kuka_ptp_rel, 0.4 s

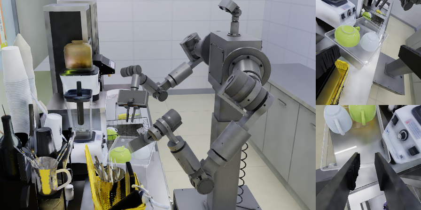R joints 146 -89 -110 -74 36 98 -25, 492 9 484, 18 58 -79, 94 -33 -3, 23. L joints 55 69 -103 -109 -72 115 13, 442 371 526, 11 -84 -52, -89 -31 32, 95. Camera 507 1716 1192, -9 -93 -34, -100 10 0

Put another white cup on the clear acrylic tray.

R: PTP_REL {A1 -3.38, A2 7.95, A3 4.10, A4 -14.89, A5 0.48, A6 15.69, A7 7.35}
R: GRIP(22.4)
L: GRIP(95.8)
